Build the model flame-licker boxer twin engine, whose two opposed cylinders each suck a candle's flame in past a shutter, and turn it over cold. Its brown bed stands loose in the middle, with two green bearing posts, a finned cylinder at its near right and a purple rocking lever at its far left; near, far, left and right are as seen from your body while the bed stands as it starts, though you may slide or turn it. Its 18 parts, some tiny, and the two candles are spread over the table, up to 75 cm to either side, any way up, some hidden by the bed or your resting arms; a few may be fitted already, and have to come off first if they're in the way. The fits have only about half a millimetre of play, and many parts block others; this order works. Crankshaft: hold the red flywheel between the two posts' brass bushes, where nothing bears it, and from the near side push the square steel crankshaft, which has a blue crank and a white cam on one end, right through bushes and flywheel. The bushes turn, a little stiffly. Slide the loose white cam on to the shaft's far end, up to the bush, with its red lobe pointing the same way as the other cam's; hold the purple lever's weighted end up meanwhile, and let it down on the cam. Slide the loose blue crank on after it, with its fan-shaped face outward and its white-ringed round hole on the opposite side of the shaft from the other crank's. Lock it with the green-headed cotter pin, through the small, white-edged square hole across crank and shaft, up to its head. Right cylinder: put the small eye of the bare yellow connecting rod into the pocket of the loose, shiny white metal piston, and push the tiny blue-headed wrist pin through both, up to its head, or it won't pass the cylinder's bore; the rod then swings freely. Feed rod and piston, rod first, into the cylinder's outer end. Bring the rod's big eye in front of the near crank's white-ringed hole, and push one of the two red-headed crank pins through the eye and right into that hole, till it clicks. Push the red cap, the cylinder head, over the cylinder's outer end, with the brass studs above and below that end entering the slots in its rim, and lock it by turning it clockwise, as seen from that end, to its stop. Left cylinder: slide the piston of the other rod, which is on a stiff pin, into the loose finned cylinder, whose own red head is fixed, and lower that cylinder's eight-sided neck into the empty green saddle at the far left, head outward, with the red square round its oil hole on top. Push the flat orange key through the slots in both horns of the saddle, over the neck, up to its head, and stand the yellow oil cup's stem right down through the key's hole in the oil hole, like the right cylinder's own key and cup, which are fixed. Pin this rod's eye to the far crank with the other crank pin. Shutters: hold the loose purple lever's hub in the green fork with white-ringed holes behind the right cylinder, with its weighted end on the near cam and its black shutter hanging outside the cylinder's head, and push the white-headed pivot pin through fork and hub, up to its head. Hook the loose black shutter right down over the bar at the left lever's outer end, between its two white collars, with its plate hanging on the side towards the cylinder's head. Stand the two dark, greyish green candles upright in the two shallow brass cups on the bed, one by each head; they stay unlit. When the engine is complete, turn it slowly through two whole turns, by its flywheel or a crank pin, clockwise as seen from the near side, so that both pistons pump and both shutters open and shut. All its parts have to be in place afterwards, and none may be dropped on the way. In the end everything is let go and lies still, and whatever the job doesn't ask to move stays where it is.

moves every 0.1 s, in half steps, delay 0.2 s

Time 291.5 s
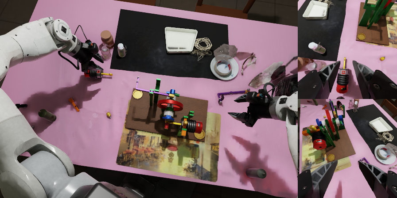C571 R583692304453584527549500587056e588626213 L445710361547588496497497400033e401606301

L440552518495506507500e514556518
L438548507495504507500e510552515
L444542505496502509500e507544510
L453534500495502507500e505538506
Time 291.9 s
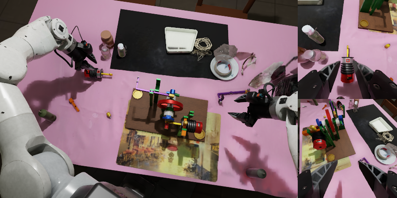C571 R583692304453584527549500587056e588626213 L432721366541591490492493401033e405618306

L464524501e502530504
L477516499499502503500e501518502
L488506499e500508500
L497502499
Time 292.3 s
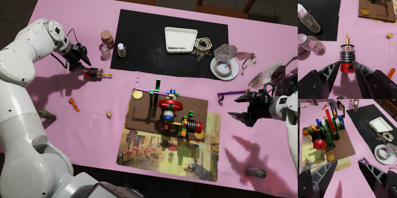C571 R583692304453584527549500587056e588626213 L426726366538592488490491401033e406623308

hold
hold
hold
L499500498500500500531
L500500500500500500531
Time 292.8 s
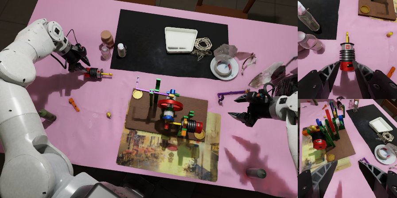C571 R583692304453584527549500587056e588626213 L425727366537592487490491401033e406624308

L499500503500498500519
L498500501
hold
hold
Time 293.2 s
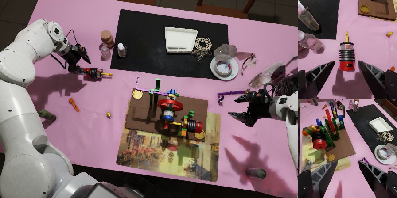C571 R583692304453584527549500587056e588626213 L425727366537592487490490401064e405624307

hold
L502506499
L505514497
L507518496
L508510498
L506508499502500499500
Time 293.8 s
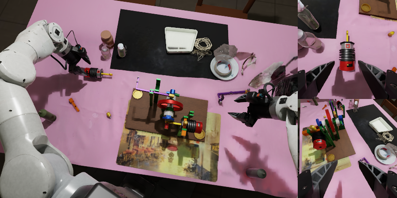C571 R583692304453584527549500587056e588626213 L425729366537592488491490401064e405625307

L506508499
L504510495
L504510498503500501500
L504508498
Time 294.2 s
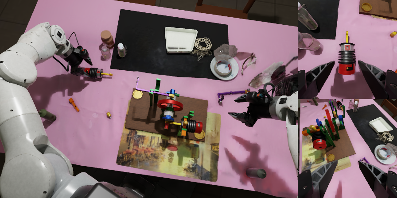C571 R583692304453584527549500587056e588626213 L426730365538592488491491401064e406625308

L503506496
L502508499
L502508499
L505506502
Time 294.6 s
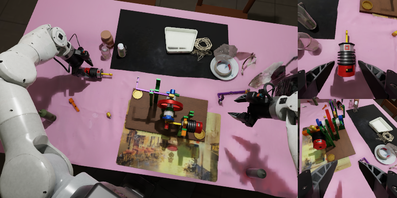C571 R583692304453584527549500587056e588626213 L427732365537592489491492401064e406625308

L505506502
L505506502
L505506502
L505504502
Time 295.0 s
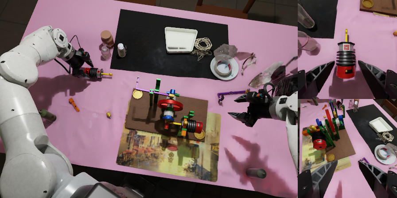C571 R583692304453584527549500587056e588626213 L427734364537592489491492401064e406626308

L505504502
L505504502
L505506502
L504504503
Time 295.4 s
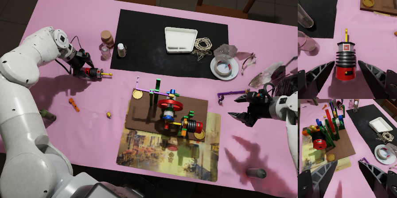C571 R583692304453584527549500587056e588626213 L427735364537592489491492401064e407627308

L504504503
L505504502
L505502502
hold
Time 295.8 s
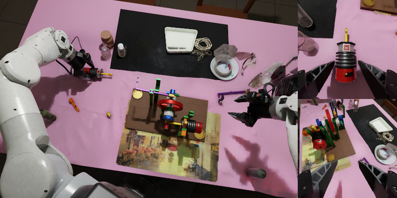C571 R583692304453584527549500587056e588626213 L428736364537592489491492401064e407627308

L503500501500500500460
L503500501500500500460
L503500501500500500460
L503500501500500500460
